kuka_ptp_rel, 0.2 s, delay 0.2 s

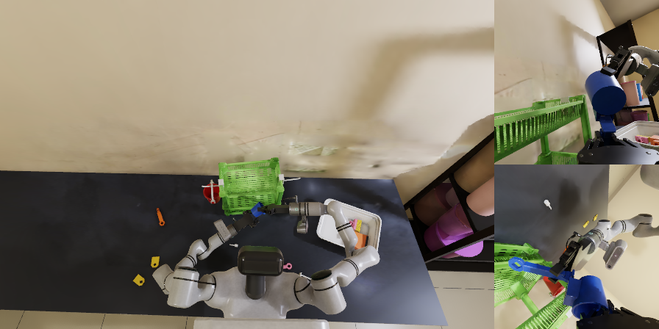R joints 31 83 -101 -83 -53 -67 -28, 346 -21 325, 9 96 -26, -67 25 70, 6. L joints -8 -107 131 72 4 44 -21, 367 -12 226, 56 -82 14, -80 -57 -16, 16. Camera -126 14 1422, 54 2 -84, 3 -100 -1

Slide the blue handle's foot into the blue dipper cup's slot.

R: GRIP(0.0)
L: PTP_REL {A1 -0.31, A2 -0.23, A3 -0.06, A4 0.43, A5 0.00, A6 -0.81, A7 -0.03}
L: GRIP(0.0)
